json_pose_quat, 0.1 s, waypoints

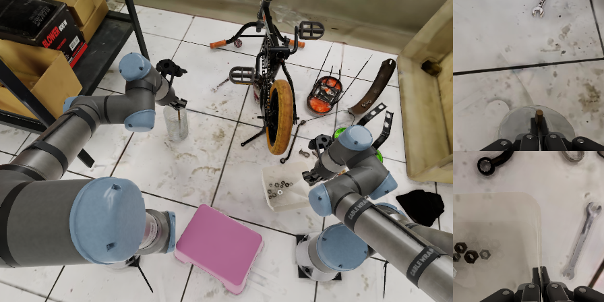R 246 -317 55, -3 10 -99, 23 -97 -10, 5. L 461 185 169, 31 -19 -93, -33 -94 8, 5. Camera -137 -13 978, 47 1 -88, 6 -100 2
{"right": {"position": [0.246, -0.317, 0.055], "rotation": [0.050, -0.992, -0.117, 0.008], "gripper": 0.005}, "left": {"position": [0.461, 0.185, 0.169], "rotation": [0.070, 0.971, -0.155, 0.169], "gripper": 0.005}}

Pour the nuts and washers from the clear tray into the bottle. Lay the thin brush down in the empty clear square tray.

{"right": {"position": [0.239, -0.313, 0.083], "rotation": [0.052, -0.992, -0.116, 0.005], "gripper": 0.000}, "left": {"position": [0.462, 0.185, 0.195], "rotation": [0.068, 0.971, -0.154, 0.169], "gripper": 0.000}}
